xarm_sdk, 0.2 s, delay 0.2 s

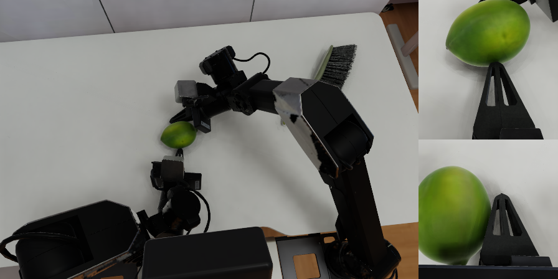R 356 45 31, -7 86 -51, 100 5 -6, 0. L 271 39 30, 94 -15 -31, -17 -99 -2, 0. Camera 66 -7 673, 34 -4 -94, -11 -99 0
right.set_servo_cartesian([356.1, 45.0, 30.7, -173.0, -59.3, 86.8])
right.set_gripper_position(0)
left.set_servo_cartesian([270.6, 38.8, 30.2, -176.2, -72.1, -13.3])
left.set_gripper_position(0)

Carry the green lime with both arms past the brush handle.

right.set_servo_cartesian([351.7, 26.2, 80.7, -172.5, -59.6, 78.0])
left.set_servo_cartesian([275.3, 32.8, 84.6, -179.6, -73.3, -18.5])
